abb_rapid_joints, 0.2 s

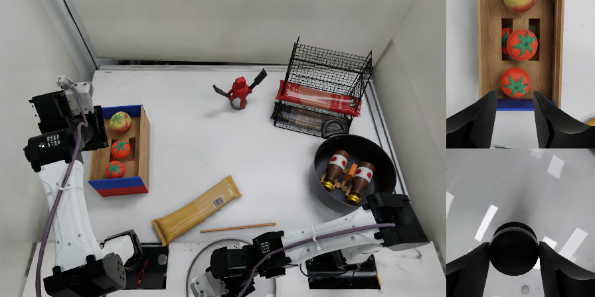R joints 99 87 53 -26 -11 -18, -72 24 63, -27 45 -85, 87 50 -1, 47. L joints 18 63 79 -61 8 9, 260 371 274, 70 8 -71, 11 -99 0, 36. Camera -155 46 951, 49 -1 -87, 0 -100 1
T_ROB_R: MoveAbsJ [99.0,87.2,52.8,-25.9,-11.0,-18.3], vmax, fine, tool0;
T_ROB_R: g_MoveTo 46.9;
T_ROB_L: MoveAbsJ [18.5,62.7,79.2,-61.4,8.3,8.9], vmax, fine, tool0;
T_ROB_L: g_MoveTo 36.2;

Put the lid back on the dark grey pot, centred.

T_ROB_R: MoveAbsJ [98.9,84.1,57.2,-30.5,-11.4,-18.6], vmax, fine, tool0;
T_ROB_R: g_MoveTo 1.8;
T_ROB_L: g_MoveTo 35.6;
